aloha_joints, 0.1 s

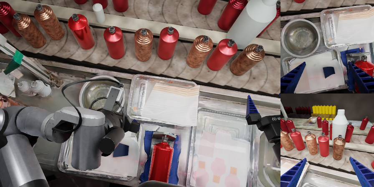R joints 4 -37 -31 -136 -60 56 -95, 440 -323 319, 93 25 -25, 26 -97 0, 103. L joints -57 58 -30 -147 69 109 8, 305 140 243, 42 -10 -90, -12 -99 5, 103. Camera 179 43 981, 29 5 -96, 18 -98 0
[-0.998, 1.013, -0.523, -2.570, 1.212, 1.908, 0.146, 1.00, 0.067, -0.639, -0.533, -2.377, -1.047, 0.983, -1.662, 1.00]

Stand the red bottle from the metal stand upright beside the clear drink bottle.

[-1.243, 0.888, -0.777, -2.491, 1.315, 1.903, -0.093, 1.00, 0.067, -0.639, -0.533, -2.377, -1.047, 0.983, -1.662, 1.00]
